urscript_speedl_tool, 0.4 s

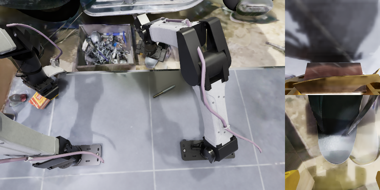R 56 621 415, 10 96 25, 94 -1 -34, 93. L -381 525 171, -20 93 -32, 86 1 -51, 52. Camera 719, 2 95 30, 100 -2 0

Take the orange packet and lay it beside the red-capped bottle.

speedl(in_tool([0.002, -0.001, 0.026, -0.02, -0.02, 0.04]), a=5) # right
rq_move(1) # right
speedl(in_tool([0.003, 0.000, 0.008, -0.01, -0.01, 0.00]), a=5) # left
rq_move(125) # left
